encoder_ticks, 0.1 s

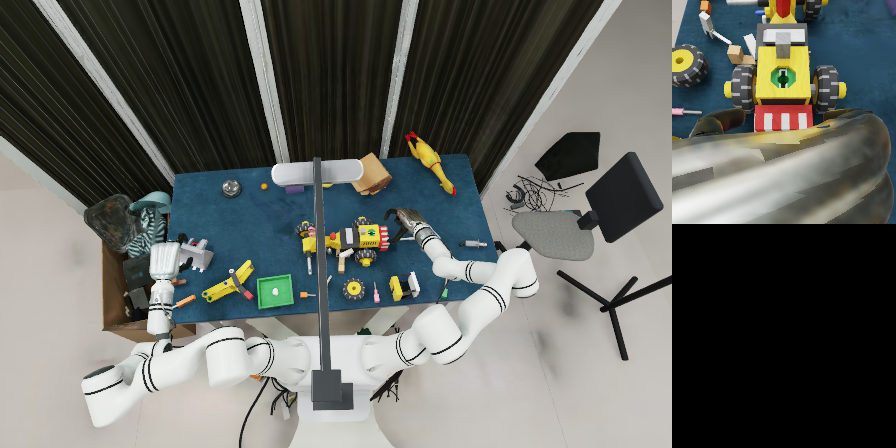R joints 33 -68 23 -100 -47 37 -12, 438 -210 127, 0 72 -69, 100 0 0, 75, tips -9 74 139, -18 139 151, -18 82 83, -33 77 73, -53 77 67. L joints 13 -64 -32 -97 102 66 1, 354 432 240, 58 -34 -74, 81 12 58, 49, tips -3 85 144, 13 129 162, 19 77 104, 39 77 99, 54 76 80. Camera -154 7 1356, 45 -3 -89, -6 -100 0
2421,1270,2312,912,1519,2474,1909,75,-9,74,139,-18,139,151,-18,82,83,-33,77,73,-53,77,67,2200,1317,1683,944,3205,2797,2062,49,-3,85,144,13,129,162,19,77,104,39,77,99,54,76,80

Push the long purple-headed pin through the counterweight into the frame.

2428,1260,2308,908,1531,2485,1900,82,-9,74,139,-18,138,151,-18,82,83,-33,77,73,-53,77,67,2200,1317,1683,944,3205,2797,2062,49,-3,85,144,13,129,162,19,77,104,39,77,99,54,76,80
